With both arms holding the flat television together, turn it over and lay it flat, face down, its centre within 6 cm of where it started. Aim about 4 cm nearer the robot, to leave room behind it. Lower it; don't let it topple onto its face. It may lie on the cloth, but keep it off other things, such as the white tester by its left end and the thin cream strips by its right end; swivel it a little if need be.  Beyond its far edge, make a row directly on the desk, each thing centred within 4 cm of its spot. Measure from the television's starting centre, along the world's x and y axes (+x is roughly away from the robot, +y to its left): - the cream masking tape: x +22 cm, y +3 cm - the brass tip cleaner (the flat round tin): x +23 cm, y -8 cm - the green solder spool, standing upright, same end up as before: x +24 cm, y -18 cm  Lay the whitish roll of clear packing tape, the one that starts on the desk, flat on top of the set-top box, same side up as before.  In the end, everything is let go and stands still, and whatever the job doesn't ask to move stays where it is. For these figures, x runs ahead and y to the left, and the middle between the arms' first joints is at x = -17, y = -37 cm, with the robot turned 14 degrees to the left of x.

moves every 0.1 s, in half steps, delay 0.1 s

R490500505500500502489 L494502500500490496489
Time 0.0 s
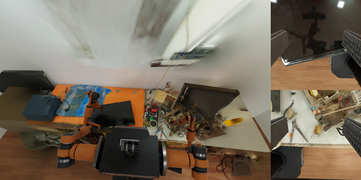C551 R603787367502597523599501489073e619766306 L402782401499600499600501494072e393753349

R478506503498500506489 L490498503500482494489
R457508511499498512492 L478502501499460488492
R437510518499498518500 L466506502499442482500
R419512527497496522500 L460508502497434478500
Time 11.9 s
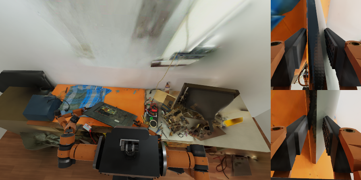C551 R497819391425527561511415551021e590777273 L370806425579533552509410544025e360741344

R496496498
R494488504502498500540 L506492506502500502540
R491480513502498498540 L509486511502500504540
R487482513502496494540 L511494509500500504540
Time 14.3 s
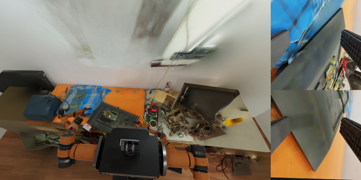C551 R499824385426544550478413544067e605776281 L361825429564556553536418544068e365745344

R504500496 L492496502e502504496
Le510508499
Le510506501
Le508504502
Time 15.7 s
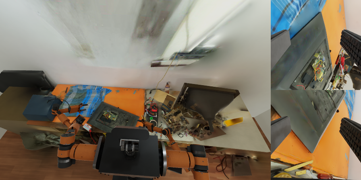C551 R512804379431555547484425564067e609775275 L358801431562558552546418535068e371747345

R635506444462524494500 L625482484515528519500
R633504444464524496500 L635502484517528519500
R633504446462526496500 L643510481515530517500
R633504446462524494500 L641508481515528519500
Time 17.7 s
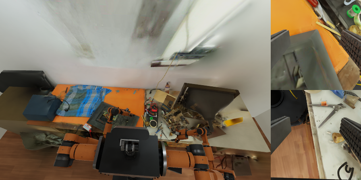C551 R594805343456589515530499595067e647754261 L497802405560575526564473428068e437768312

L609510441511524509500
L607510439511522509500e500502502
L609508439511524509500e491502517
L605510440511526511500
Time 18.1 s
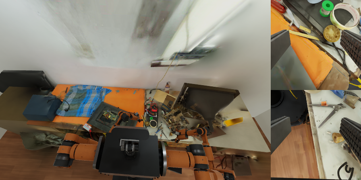C551 R594805343456589515530499595067e647754261 L521804392559578522552484416068e438768311

L607508439511524509500
L609506439513522509500e512486535
L595506446510520507500e505484550
L583502455510520507500
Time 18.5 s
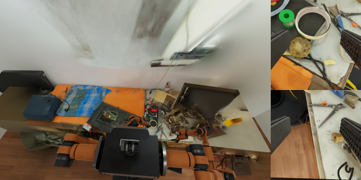C551 R594805343456589515530499595067e647754261 L543806378557580518538494408068e441766315

L552504471506512506500
L533502484504508504500
L516500493e501492520
hold
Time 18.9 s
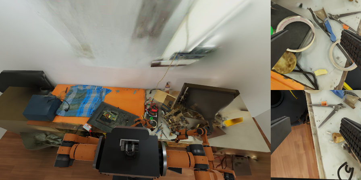C551 R594805343456589515530499595067e647754261 L553808373555582517530500405068e443763321

hold
hold
hold
L504510504500498500463
L508520507500498500463
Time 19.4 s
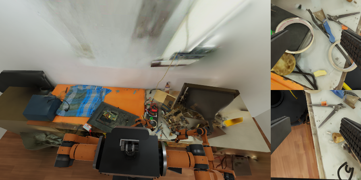C551 R594805343456589515530499595067e647754261 L553808372555582517530500405064e443762322

L515538509500500500473
L521552513500500500493
L519554511500500500505
L515548509
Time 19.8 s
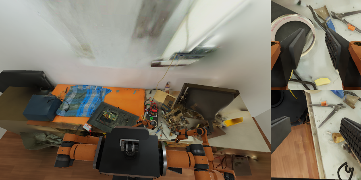C551 R594805343456589515530499595067e647754261 L556817375555582517530500405030e443761324

L508538506
L504530502
L502520500
L500512500
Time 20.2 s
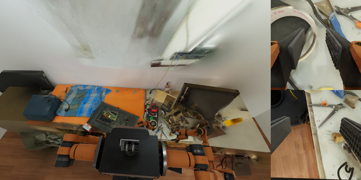C551 R594805343456589515530499595067e647754261 L558824376555582517530500405031e443761326

L500504502
hold
hold
hold
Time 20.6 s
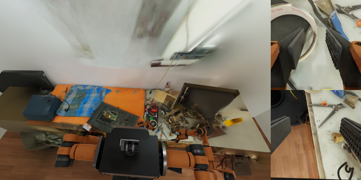C551 R594805343456589515530499595067e647754261 L558825376555582517530500405031e443761326

hold
L500500500500500500469
L500500500500500500469
L500500500500500500480
L500502500500500500493
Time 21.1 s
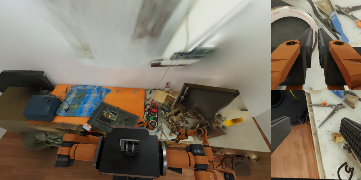C551 R594805343456589515530499595067e647754261 L558825376555582517530500405007e443761326

L500500500500500500493
L500500498500500500493
hold
hold
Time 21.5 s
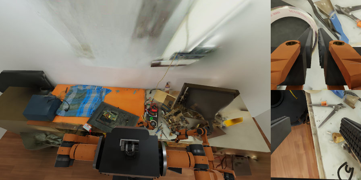C551 R594805343456589515530499595067e647754261 L558825376555582517530500405007e443760326

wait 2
L498488500
L498476500
L494450500
L488426499
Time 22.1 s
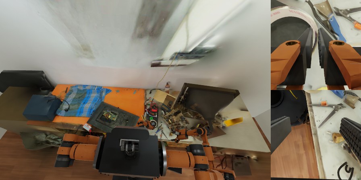C551 R594805343456589515530499595067e647754261 L558821375555582517530500405007e443761326

L457434521500496500493
L430450542500494500493
L410480562500492500493
L402498570500490500493
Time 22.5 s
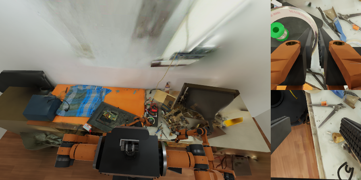C551 R594805343456589515530499595067e647754261 L548809381555582519533499406007e437761329

L394506573500488502493
L396504572500488500493
L398506572500490500493
L396506572500490500493
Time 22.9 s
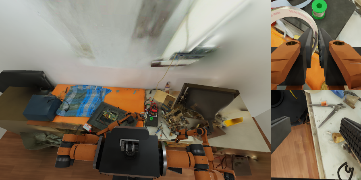C551 R594805343456589515530499595067e647754261 L527810396553582523541499409007e423764333

L396504574500488500493
L398504574500488500493
L398504572500490502493
L396504572500490500493
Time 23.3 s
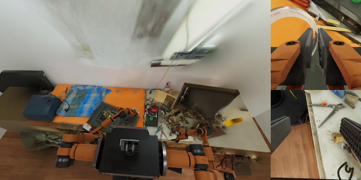C551 R594805343456589515530499595067e647754261 L506811411551582526548499412007e410763337

L396504572500488500493
L396504572500488500493
L398502572502490500493
L398504574502488500493
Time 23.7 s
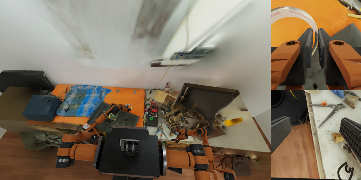C551 R594805343456589515530499595067e647754261 L484811427549582531555499416007e398760341

L398504574500488500493
L398502572500490500493
L398502572500490500493
L396502574500488500493
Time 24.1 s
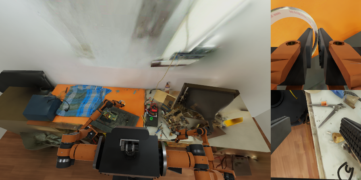C551 R594805343456589515530499595067e647754261 L463813442546582535561499421007e388756345

L404516570500488500493
L414530563500490500493
L450556541
L481578521
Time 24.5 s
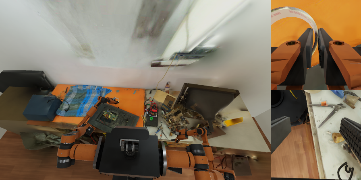C551 R594805343456589515530499595067e647754261 L444818456543582538567499426007e384751350

L496572508
L502558502
L502536502
L502518500
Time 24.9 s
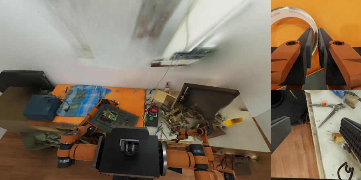C551 R594805343456589515530499595067e647754261 L442832457542582538567499426007e387750351

L500506500
hold
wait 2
L500500500500500500533
L500500500500500500533
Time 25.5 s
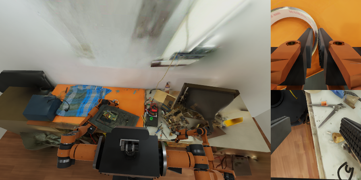C551 R594805343456589515530499595067e647754261 L442833457543582538567499426009e387750352

L500500500500500500528
L500500500500500500509
hold
hold
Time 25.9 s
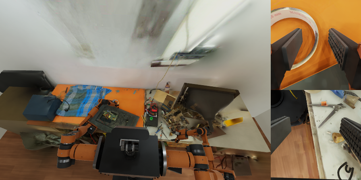C551 R594805343456589515530499595067e647754261 L442833457543582538567499426038e387750352

hold
L500488500
L498476498
L496452496
L494432494
L497420488
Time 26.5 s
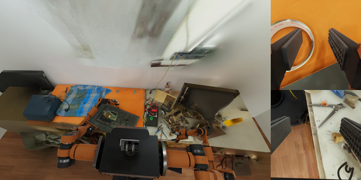C551 R594805343456589515530499595067e647754261 L443825457544581538567498426038e385750351

L503414484500500502500
L538434460
L572456437498500504500
L593480422
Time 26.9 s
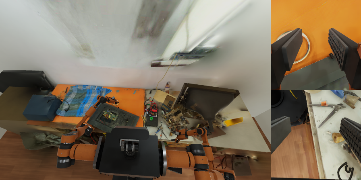C551 R594805343456589515530499595067e647754261 L447810451542582538568499427038e382752348

L605490421
L605496417498502502500
L605494419
L605494421498500502500e578530469
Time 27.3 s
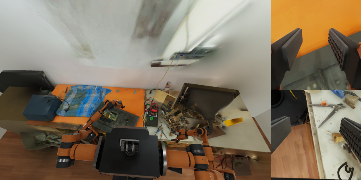C551 R594805343456589515530499595067e647754261 L468807435541584537568500426038e393759342

L605496419496500502500e582528467
L605496421
L604498424498502502500
L601500422
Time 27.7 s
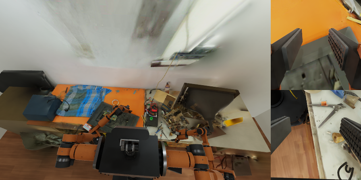C551 R594805343456589515530499595067e647754261 L490807418539585535568499426038e408764336

L600500424
L600504426498500502500e561502480
L600506426e561496484
L598506428
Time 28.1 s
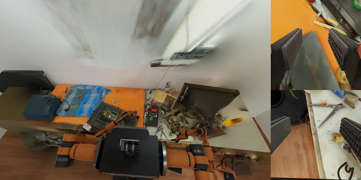C551 R594805343456589515530499595067e647754261 L511807402538586535568499426038e422765330

L596508426498500502500
L584508435
L573504445
L548504463
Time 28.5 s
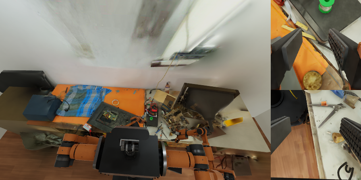C551 R594805343456589515530499595067e647754261 L530808388537586534568500426038e435764325

L529502478
L513500491
L504500498
hold
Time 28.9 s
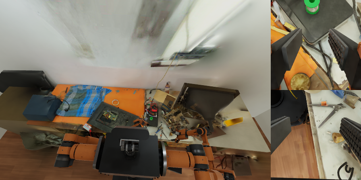C551 R594805343456589515530499595067e647754261 L535809384537586534568500426038e439764323

hold
L492502496500510500534
L484502493500518500534
L465504488500534500524
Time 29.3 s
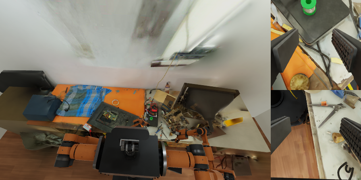C551 R594805343456589515530499595067e647754261 L535809383539586532564499423056e437764324

L449506483500550500507
L439510482498556500500
L437512480498558500500e420500533
L437520480500558500500e429498526
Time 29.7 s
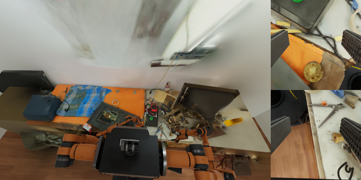C551 R594805343456589515530499595067e647754261 L524810379548586515531500405071e421765331

L436528476500558500500
L443528481500552500500
L449528485498544500500e465490520
L465520490498530502500e492498502
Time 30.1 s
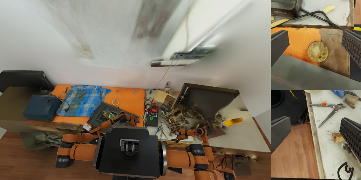C551 R594805343456589515530499595067e647754261 L512816374550586495489500401071e408763338

L482512493498516500500
L494504496500508500500
hold
hold
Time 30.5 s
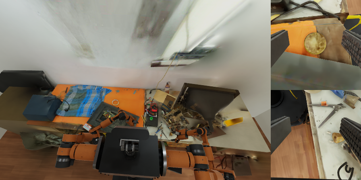C551 R594805343456589515530499595067e647754261 L509818373549586488478499402071e407763338

hold
L502516500
L504530500
L506548500
L506562500e518516471
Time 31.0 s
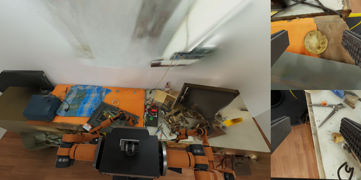C551 R594805343456589515530499595067e647754261 L508822373549587488478499402071e407763337

L506554498e518516471
L506542496
L504526500
L502516500
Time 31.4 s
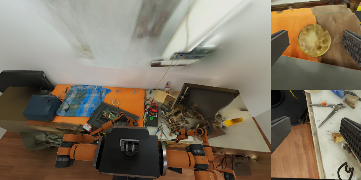C551 R594805343456589515530499595067e647754261 L509833373548587488478499402071e409766333

L500508500
hold
hold
hold
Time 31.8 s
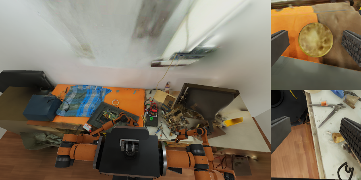C551 R594805343456589515530499595067e647754261 L509834373549587488478499402071e410766333

L502502500500500500495
L504502500500500500495
L504502498500500500495
L504502500500500500491
L504504500500500500491
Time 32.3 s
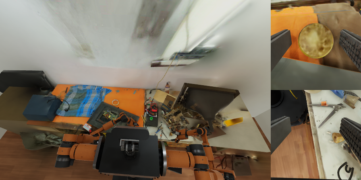C551 R594805343456589515530499595067e647754261 L510835373549587488478499402065e410766333

L504502500500500500491
L502502500500500500491
L500500500500500500491
L500500500500500500491
